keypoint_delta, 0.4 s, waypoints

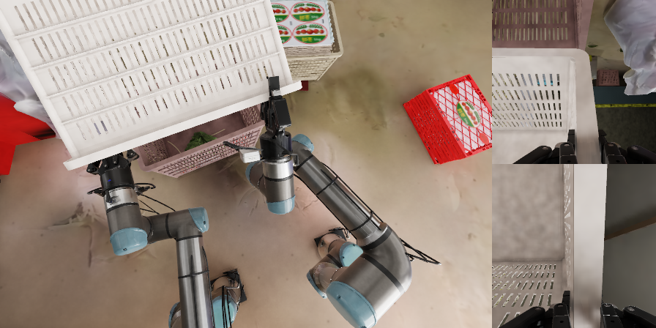R 63 413 268, -14 -55 82, 22 -83 -52, 29. L -386 597 198, -38 14 91, -92 0 -38, 27. Camera 1186, 2 98 21, 100 -2 0

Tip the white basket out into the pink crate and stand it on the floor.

R507473479505499497491545531 L514483472527524506477524486
